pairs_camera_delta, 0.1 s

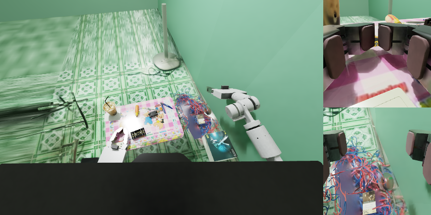R 421 -149 1036, 0 -29 96, 100 1 1, 101. L -283 159 989, 16 -80 58, 99 15 -6, 15. Base. Camera 958, 0 -51 -86

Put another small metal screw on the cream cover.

L: position x=-1 y=-6 z=-9 grip=-1
